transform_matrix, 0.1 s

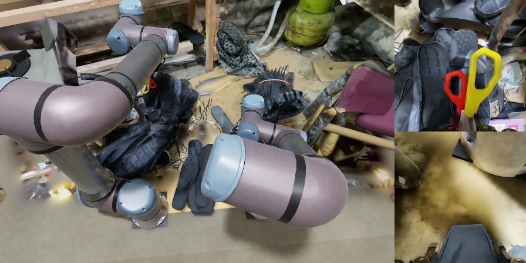R 194 -229 15, -29 -10 -95, -33 94 0, 69. L 541 209 222, -1 0 -100, -3 100 0, 19. Camera -193 41 914, 52 -3 -85, -8 -100 -1
right matrix: -0.897 -0.332 -0.293 0.194 -0.317 0.943 -0.100 -0.229 0.309 0.003 -0.951 0.015; gripper: 0.069
left matrix: -0.999 -0.032 -0.009 0.541 -0.032 0.999 -0.001 0.209 0.009 -0.001 -1.000 0.222; gripper: 0.019

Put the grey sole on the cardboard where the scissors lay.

right matrix: -0.895 -0.334 -0.295 0.192 -0.319 0.943 -0.100 -0.229 0.312 0.005 -0.950 0.015; gripper: 0.029
left matrix: -0.999 -0.033 -0.008 0.541 -0.033 0.999 -0.001 0.209 0.008 -0.001 -1.000 0.222; gripper: 0.000
